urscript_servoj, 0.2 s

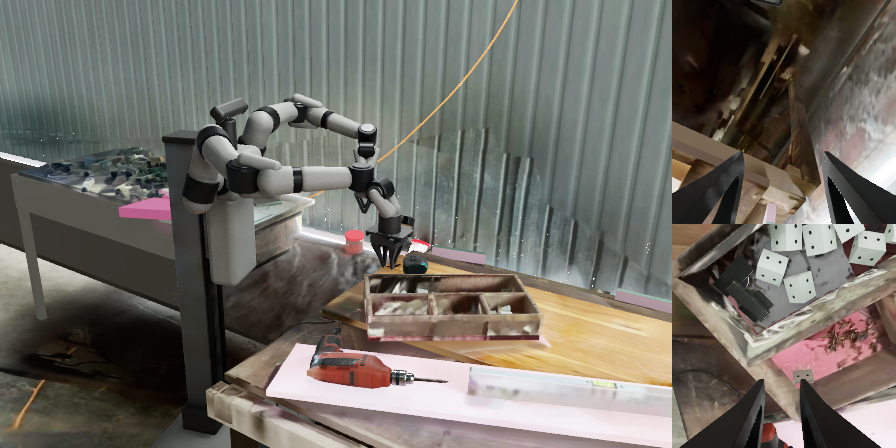R joints -74 42 -57 -82 -7 42 -89, 579 -238 177, 0 0 -100, 97 -24 0, 22. L joints -65 83 -59 -111 -22 -58 -68, 381 287 137, -1 0 -100, -22 98 0, 50. Torso joints 560. Base. Camera 888 -1699 827, -27 90 -34, 96 29 0
servoj([-1.2957, 0.7378, -1.0013, -1.4285, -0.1250, 0.7368, -1.5472]) # right
rq_move(193) # right
servoj([-1.1260, 1.4569, -1.0252, -1.9310, -0.3800, -1.0205, -1.1806]) # left
rq_move(114) # left
set_torso([0.560])
set_base([0.000, 0.000, 0.0000])

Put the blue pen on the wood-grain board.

rq_move(194) # right
rq_move(113) # left
set_base([0.010, 0.000, 0.0000])
